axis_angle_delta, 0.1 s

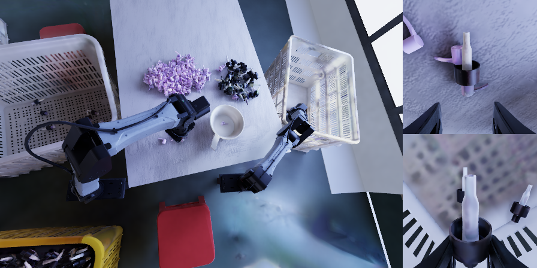R 370 -724 169, 8 -18 -98, -72 -69 7, 29. L 214 -24 494, -1 1 -100, 71 -70 -1, 44. Camera 29 -15 1157, 26 -15 -95, -4 -99 14

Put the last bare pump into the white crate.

right position: 0.2 -0.1 0.2; rotation: 0.03 -0.93 0.37 0.6; gripper: 2.0
left position: 0.0 0.0 0.0; gripper: 4.5
